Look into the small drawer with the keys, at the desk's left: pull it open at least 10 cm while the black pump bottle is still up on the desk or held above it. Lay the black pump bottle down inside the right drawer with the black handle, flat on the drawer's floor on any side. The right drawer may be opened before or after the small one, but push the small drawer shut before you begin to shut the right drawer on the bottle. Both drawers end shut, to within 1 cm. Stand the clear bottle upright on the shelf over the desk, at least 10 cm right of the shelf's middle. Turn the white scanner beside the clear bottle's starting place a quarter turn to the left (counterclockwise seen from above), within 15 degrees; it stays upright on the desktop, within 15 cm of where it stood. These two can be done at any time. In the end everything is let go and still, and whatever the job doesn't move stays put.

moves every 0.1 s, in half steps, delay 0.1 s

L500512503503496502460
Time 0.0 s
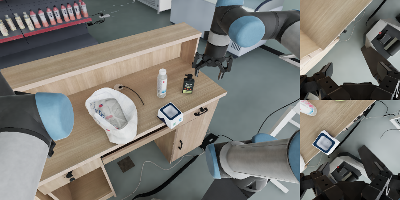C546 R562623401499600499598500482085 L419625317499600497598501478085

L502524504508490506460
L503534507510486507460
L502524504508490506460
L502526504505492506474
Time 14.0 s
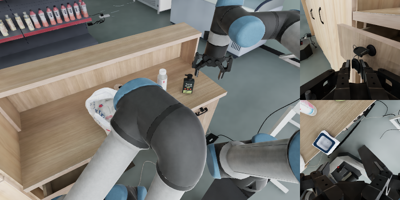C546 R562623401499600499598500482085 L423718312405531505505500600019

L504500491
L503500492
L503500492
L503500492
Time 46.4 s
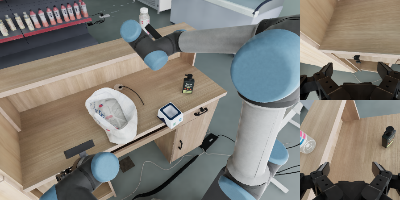C546 R506628453529572563563535431085 L427675328439573530569530565085

R510516475498512510500
R511514474498512510500
R510514475499512509500
R510512475499510509500
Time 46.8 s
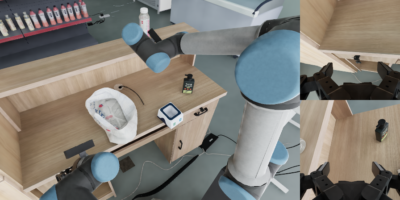C546 R507632449529575560556537426085 L427675328439573530569530565085

R509514477498510510500
R510516475498512510500
R510516475498512510500
R510516475499512509500
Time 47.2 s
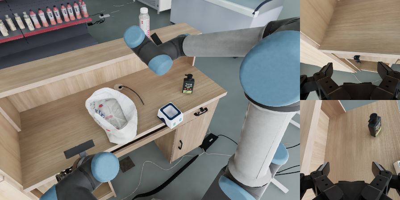C546 R509636445529578556548539421085 L427675328439573530569530565085

R509512477499510509500
R509512477499510509500
R510514475498510510500
R510516475498512510500
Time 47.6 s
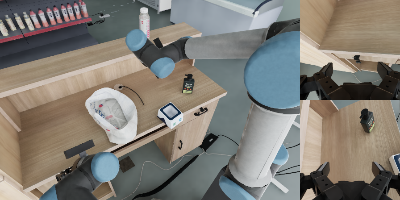C546 R510639441528580554541540418085 L427675328439573530569530565085

R510516475498512510500
R510514475498512510500
R510514478498510510500
R509514480499512509500
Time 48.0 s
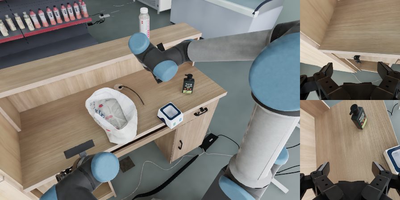C546 R512643436527582550533541415085 L427675328439573530569530565085

R510516478499512509500
R510516475498512510500
R510516475498512510500
R509514477498512510500
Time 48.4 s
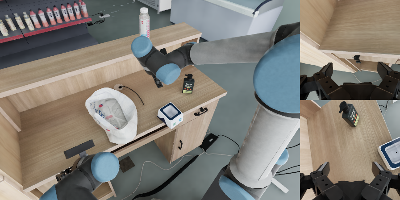C546 R513647432526585546523541412085 L427675328439573530569530565085

R509514480499512509500
R510514478498510510500
R510516478499510509500
R509516477498512510500
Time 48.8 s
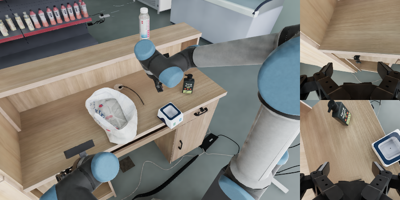C546 R515651427524587543515541410085 L427675328439573530569530565085

R509516477499512509500
R509514477498512510500
R510516478499510509500
R508516479499512512500
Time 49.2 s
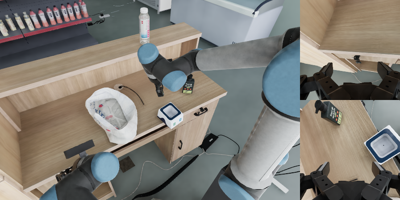C546 R516655423522589540506540408085 L427675328439573530569530565085

R509516477499512512500
R509514477498512510500
R510516478499510509500
R509516480499512509500
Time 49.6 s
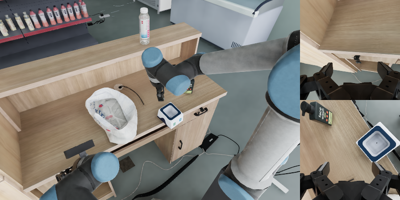C546 R518659419519591537497538408085 L427675328439573530569530565085

R510516478498512510500
R509514480498512510500
R509514480499510509500
R507514483500510507500
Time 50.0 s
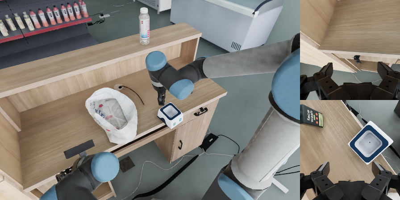C546 R519663415517592534489536408085 L427675328439573530569530565085

R506512485500508507500
R505510486500508507500
R506506487500506507500
R505506489498506506500
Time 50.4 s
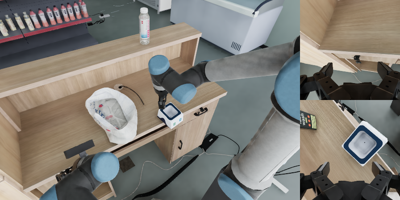C546 R520666412515593533483535408085 L427675328439573530569530565085

R504506491498506506500
R504504491499506504500
R505504493499506504500
R505502493
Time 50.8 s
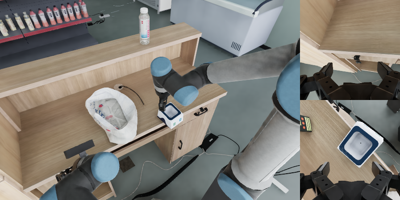C546 R521668409513594531478533408085 L427675328439573530569530565085

R503502495499504504500
R502502494
R502500494499504504500
R501500496
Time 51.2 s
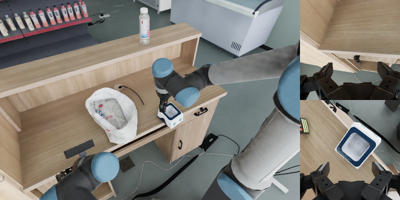C546 R522669408512594530476532409085 L427675328439573530569530565085

R502500497500504503500
R502500497
R502500497
R502500497500502503500
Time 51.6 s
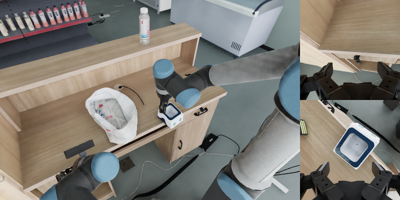C546 R522669407512595530474532409085 L427675328439573530569530565085

R502500497
R502500497
R500500497500502503500
R500500497
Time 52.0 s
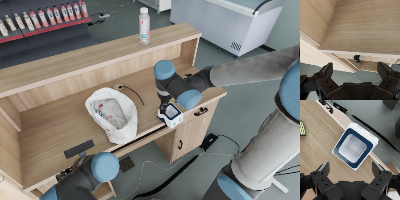C546 R522670407511595530473532409085 L427675328439573530569530565085

R501500496
R502498497500502503500
R502498497
hold
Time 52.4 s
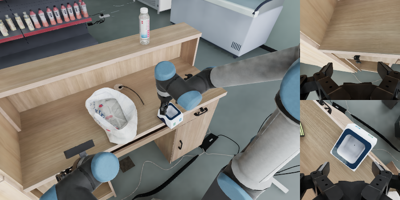C546 R523671406511595529472531409085 L427675328439573530569530565085

hold
R499496502
R499496502
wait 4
R502510501
R505522503500502500500
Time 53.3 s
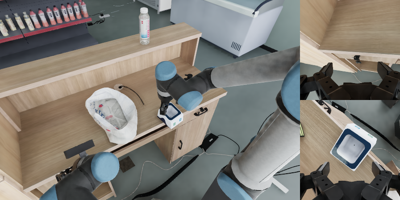C546 R523671406510595530471531410085 L427675328439573530569530565085

R507532505
R507536505
R504526501
R503526500
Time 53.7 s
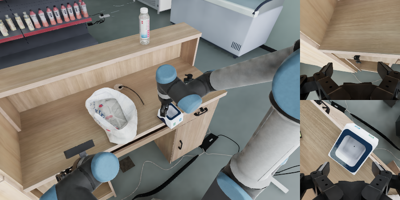C546 R523675407510595530470531410085 L427675328439573530569530565085

R503528500
R503538500
R503538500
R503528500
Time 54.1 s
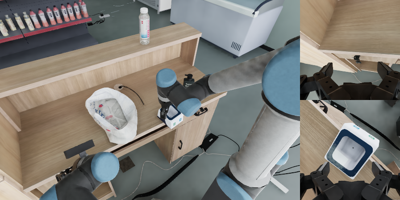C546 R524680407510595530470532410085 L427675328439573530569530565085

R503528500
R504530498
R502534497
R502528497
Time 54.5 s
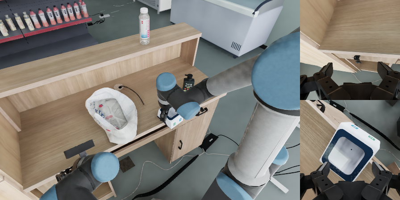C546 R524685407510595530470532410085 L427675328439573530569530565085

R503518500498490499500
R507512500498480499500
R512508501498466499500
R513508502498460499500
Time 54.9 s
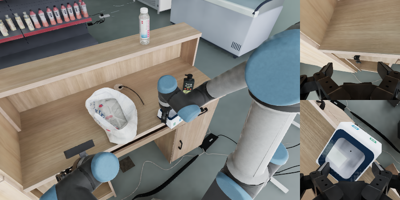C546 R524687407508595530477531408085 L427675328439573530569530565085

R513506502498454499500
R513506502498454499500
R513504502500454500500
R514504505500454500500
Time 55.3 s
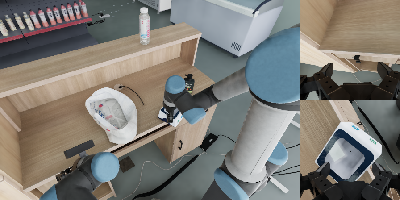C546 R526688408499595531503531405085 L427675328439573530569530565085

R513504506498454499500
R511504508498454499500
R510504507498454499500
R510504507500452500500
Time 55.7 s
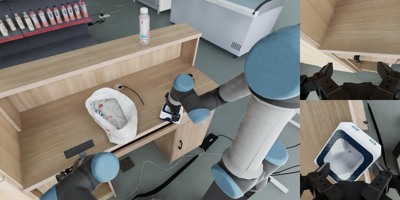C546 R528688410490595530530531410085 L427675328439573530569530565085

R510504507498452499500
R509504509498454499500
R506502509498454499500
R506502509500454500500
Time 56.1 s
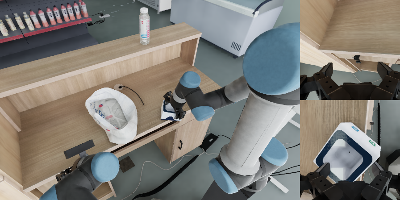C546 R529688411483595526552531421085 L427675328439573530569530565085

R505502511500454500500
R505504511500456500500
R503504507498470499500
R504504505498474499500
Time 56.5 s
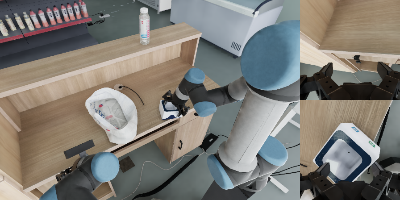C546 R530688414475595520574532441085 L427675328439573530569530565085

R501502506498474499500
R503502507498470499500
R500502507498472499500
R501504506498474499500
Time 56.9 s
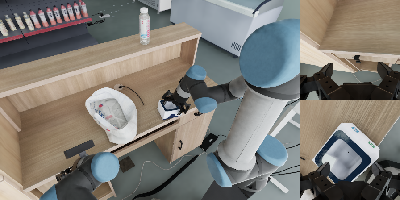C546 R530688415473595515583531454085 L427675328439573530569530565085

R501504506500476500500
R501504506500478500500
R499504504500480500500
R499504504498480499500
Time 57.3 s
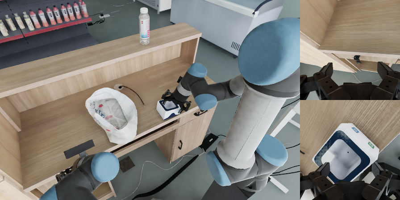C546 R530688416471595512588532465085 L427675328439573530569530565085

R500504503498482499500
R500504503498482499500
R500506503498482499500
R499506502498488499500
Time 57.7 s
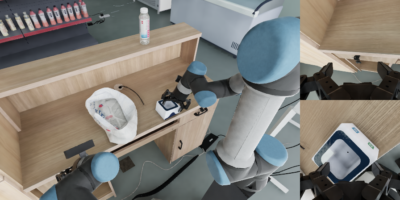C546 R530687417470595508592531477085 L427675328439573530569530565085

R499506502498488499500
R499504502498486499500
R500504503498480499500
R499504504498482499500
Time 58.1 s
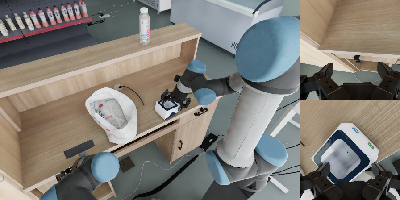C546 R530688418470595505594531485085 L427675328439573530569530565085

R498504503500482500500
R499504502500488500500
R501504498499494502500
R501504498
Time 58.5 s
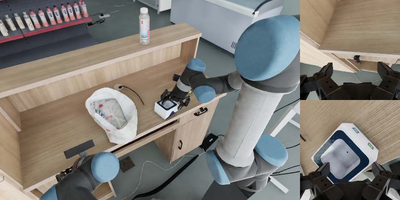C546 R529688418469595503595531494085 L427675328439573530569530565085

R501504498
R501506498
R501506498
R501504498
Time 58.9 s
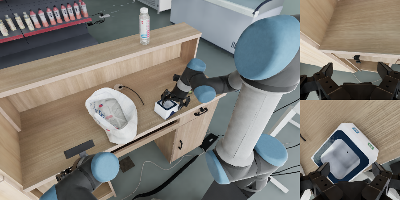C546 R529688418468595503595532494085 L427675328439573530569530565085

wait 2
R504478498
R506452499
R520436499498502503500
R529440501497506508500
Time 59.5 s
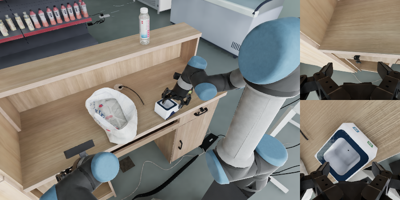C546 R530685418469595502595531493085 L427675328439573530569530565085

R536466501498508510500
R532488503498508510500
R532506500498506510500
R530506502499506509500
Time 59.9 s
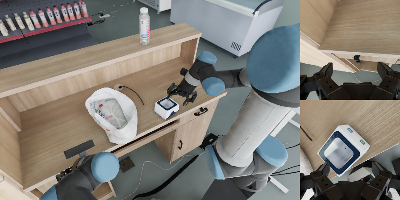C546 R536678418463593501592537488085 L427675328439573530569530565085

R532506500499506509500
R530504502497506508500
R532504500496506509500
R522504500498504506500
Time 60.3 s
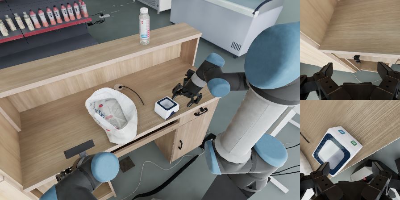C546 R542679418458591501590541484085 L427675328439573530569530565085

R522506500500504507500
R523508502500504507500
R530510502499506509500
R530510502497506508500
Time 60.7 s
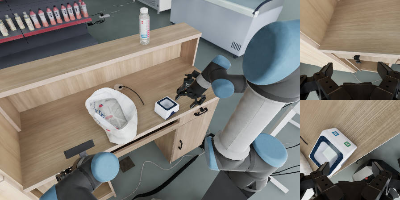C546 R546681418454589501587545481085 L427675328439573530569530565085

R529512501497506508500
R529512501497504508500
R529512501497504508500
R524508500497504508500
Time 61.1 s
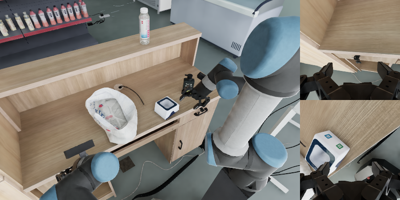C546 R552683419450587501584549478085 L427675328439573530569530565085

R522510500497506508500
R524512500497506508500
R528516502497506508500
R529516501499504509500
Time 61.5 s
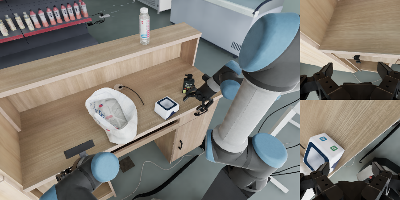C546 R557685419447584502581552474085 L427675328439573530569530565085

R526516501499504509500
R529514501499506509500
R528514502497506508500
R522512500497504508500
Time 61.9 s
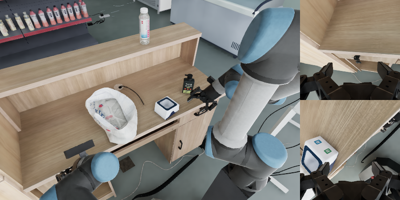C546 R562687419442582503578556471085 L427675328439573530569530565085

R520514502497504508500
R523514502497506508500
R527518504497506508500
R528518502497506508500
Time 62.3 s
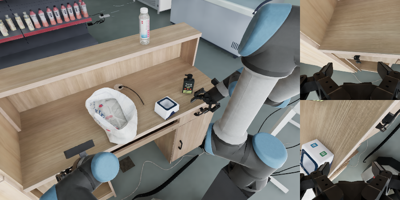C546 R565689420439579503575558468085 L427675328439573530569530565085

R527518504496506509500
R527516504496506509500
R527516504498506510500
R522512503500504507500
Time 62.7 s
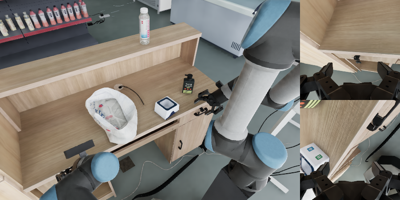C546 R571693420435576503570562463085 L427675328439573530569530565085

R522514503498504506500
R521516505497504508500
R525518506496506509500
R527518507499506509500
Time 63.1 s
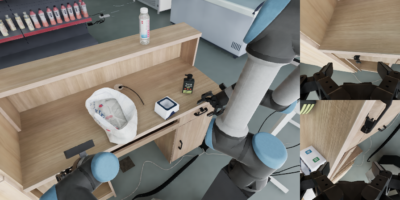C546 R575695421432573504566564461085 L427675328439573530569530565085

R527518507497506508500
R527518507497506508500
R527518507497506508500
R521514505498506506500
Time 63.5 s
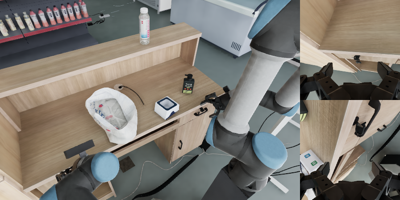C546 R580699422428569505561567457085 L427675328439573530569530565085

R520516507498504506500
R520516509497506508500
R525522510499506509500
R525520510499506509500
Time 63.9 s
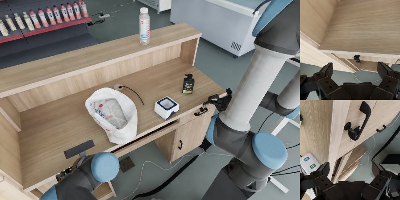C546 R584702423425566506556568454085 L427675328439573530569530565085

R523522509497506508500
R525520510496506509500
R526522508496506509500
R521516508498504506500
